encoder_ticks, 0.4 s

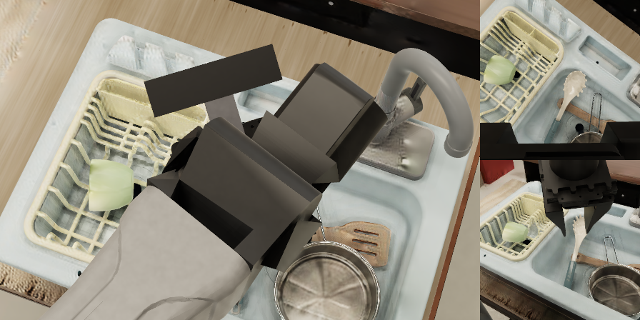R joints -20 68 55 -63 -19 -55, 205 -50 145, 34 23 -91, 61 -79 3, 31. Camera 53 -97 767, 32 12 -94, 34 -94 0
1825,2816,2678,1331,1829,1422,31

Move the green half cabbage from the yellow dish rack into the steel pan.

2165,2806,2655,1392,1994,1946,55
